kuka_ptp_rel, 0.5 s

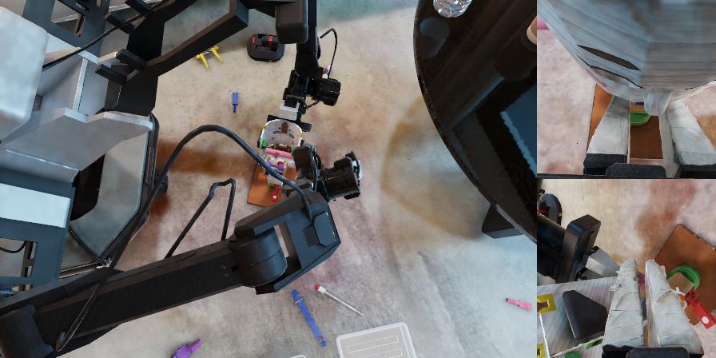R joints 32 121 -85 -18 11 8, 396 15 202, 18 66 -73, 23 -75 -62, 4. L joints -15 138 -108 17 -57 99, 330 61 147, -22 -90 -38, -97 24 1, 24. Camera 298 -308 987, 0 33 -94, 100 0 0

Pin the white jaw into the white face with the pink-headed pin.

R: PTP_REL {A1 -0.53, A2 0.36, A3 -2.19, A4 1.93, A5 0.50, A6 -0.17}
R: GRIP(2.8)
L: GRIP(0.0)
